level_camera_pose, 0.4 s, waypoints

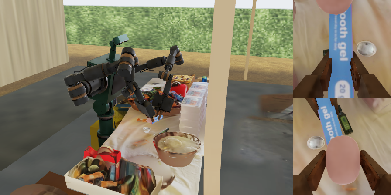R 25 768 1700, 35 90 26, 56 2 -82, 37. L 73 786 1763, -32 87 -38, -76 0 65, 18. Camera 906, 0 34 94, 100 0 0
R506692675535590526556502418037 L518696691468587462424500565018

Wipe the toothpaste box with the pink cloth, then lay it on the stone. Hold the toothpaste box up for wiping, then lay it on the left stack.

R511691682544583536557505418018 L520696691468587461423501564003
